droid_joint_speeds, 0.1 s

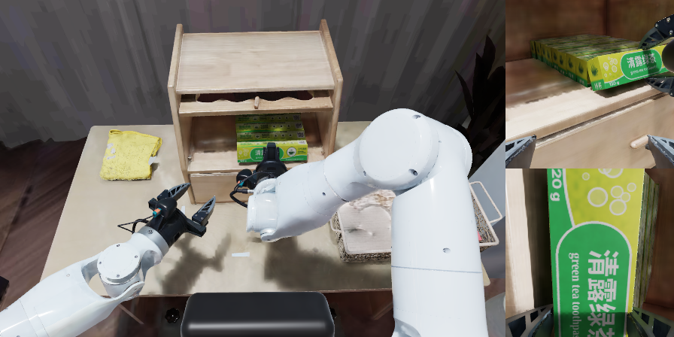R joints 22 -86 -58 -104 97 34 -59, 554 -57 204, 91 -4 -42, 42 2 91, 41. L joints 89 -20 -51 -126 -54 -5 17, 429 124 206, 84 -51 -21, -52 -85 0, 70. Camera 1 3 910, 58 -1 -81, -1 -100 0

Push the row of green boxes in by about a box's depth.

[0.02, -0.01, 0.02, 0.00, 0.04, 0.03, -0.01, 0.65, 0.00, 0.00, 0.00, 0.00, 0.00, 0.00, 0.00, 0.15]
